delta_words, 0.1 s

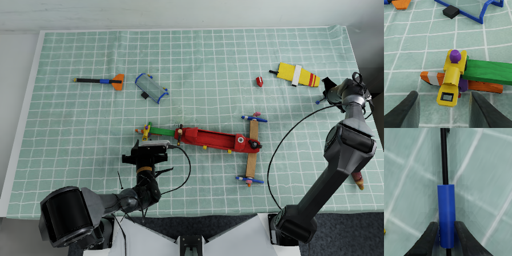R 547 911 483, 19 91 38, 49 25 -83, 11. L -161 850 267, -16 50 85, 98 17 8, 35. Camera 928, 0 93 36, 100 0 0

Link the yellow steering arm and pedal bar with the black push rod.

R left 1 up 10 tipaway 0 close 11 L tipaway 0 close 1
